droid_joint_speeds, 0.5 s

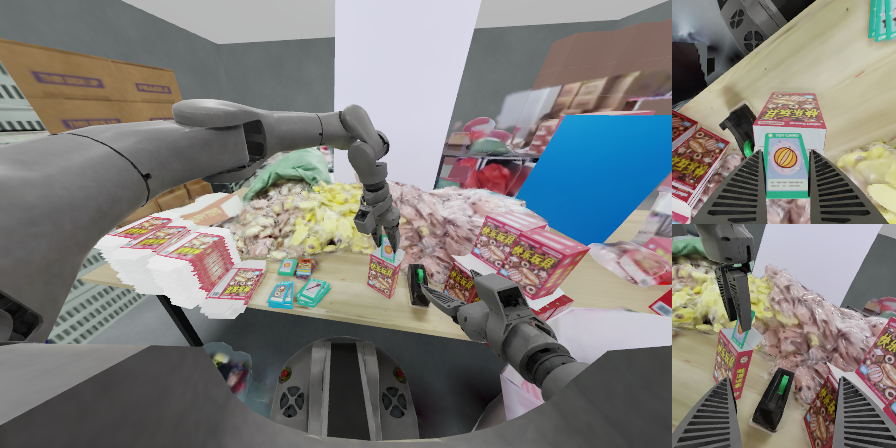R joints -155 7 5 -168 -20 -23 16, 117 -263 224, 94 -1 -33, 9 -95 30, 119. L joints -14 6 95 -63 43 -66 -35, 289 -146 210, 18 -30 -94, 68 73 -10, 52. Base. Camera -241 25 599, 87 0 -50, 0 -100 0

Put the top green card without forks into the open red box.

[0.00, 0.00, 0.00, 0.00, 0.00, 0.00, 0.00, 0.01, 0.06, 0.02, 0.16, -0.10, 0.12, 0.19, 0.15, 0.60, 0.000, 0.000, 0.000]
